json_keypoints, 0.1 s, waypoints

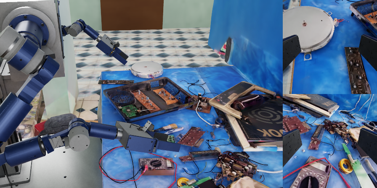R 399 -408 118, 94 -2 -34, 9 -95 29, 86. L 406 364 106, 73 -27 -63, -27 -96 9, 86. Camera 120 -1101 704, 22 85 -48, 97 -25 1
{"right": {"points": [286.0, -405.9, 159.5, 394.1, -357.8, 102.8, 403.3, -458.8, 133.6]}, "left": {"points": [318.3, 396.1, 181.2, 391.4, 312.8, 110.9, 420.4, 414.3, 100.8]}}

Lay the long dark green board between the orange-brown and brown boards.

{"right": {"points": [286.0, -406.1, 159.3, 394.1, -358.0, 102.6, 403.2, -459.0, 133.4]}, "left": {"points": [367.8, 364.8, 219.1, 400.0, 284.8, 122.5, 435.6, 374.3, 109.2]}}
